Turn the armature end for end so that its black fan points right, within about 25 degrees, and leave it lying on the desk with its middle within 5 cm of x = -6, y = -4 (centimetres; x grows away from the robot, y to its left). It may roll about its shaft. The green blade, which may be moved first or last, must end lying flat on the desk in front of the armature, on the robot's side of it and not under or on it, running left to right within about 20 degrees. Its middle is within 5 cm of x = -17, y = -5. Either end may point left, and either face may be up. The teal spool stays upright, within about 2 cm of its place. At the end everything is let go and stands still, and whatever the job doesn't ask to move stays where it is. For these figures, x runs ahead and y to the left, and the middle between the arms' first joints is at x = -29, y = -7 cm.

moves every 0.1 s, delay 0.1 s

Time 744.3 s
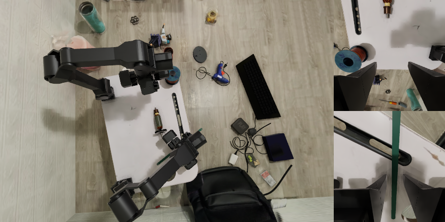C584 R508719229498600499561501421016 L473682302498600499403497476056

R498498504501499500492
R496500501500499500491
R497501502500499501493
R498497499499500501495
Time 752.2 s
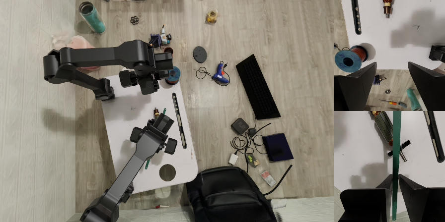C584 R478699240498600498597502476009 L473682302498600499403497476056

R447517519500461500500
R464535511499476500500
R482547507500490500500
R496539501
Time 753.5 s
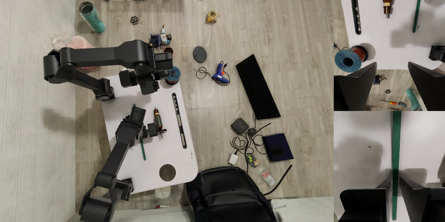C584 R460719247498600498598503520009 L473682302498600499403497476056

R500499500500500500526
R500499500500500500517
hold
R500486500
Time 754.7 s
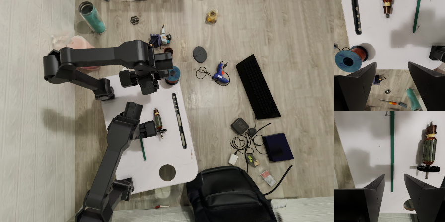C584 R461694247498600498598503520035 L473682302498600499403497476056

hold
hold
hold
hold
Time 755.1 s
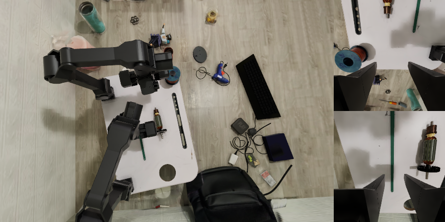C584 R461694247498600498598503519035 L473682302498600499403497476056

hold
hold
hold
hold
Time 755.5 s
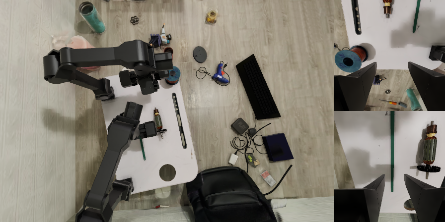C584 R461694247498600498598503519035 L473682302498600499403497476056

hold
hold
hold
hold
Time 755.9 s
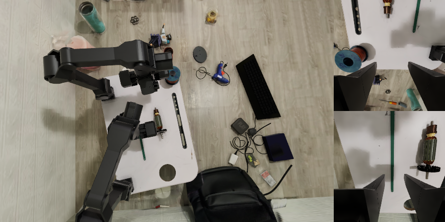C584 R461694247498600498598503519035 L473682302498600499403497476056

done
